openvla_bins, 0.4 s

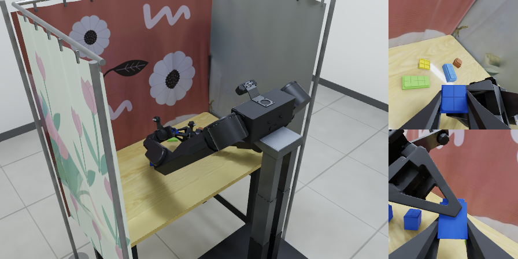R -105 22 2037, -98 -16 11, 19 -69 70, 31. L -122 9 2025, 49 -21 84, 78 -33 -54, 31. Camera 1269, 0 -83 -56

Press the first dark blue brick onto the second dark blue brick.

127 129 128 128 128 128 162 128 128 127 128 128 129 0
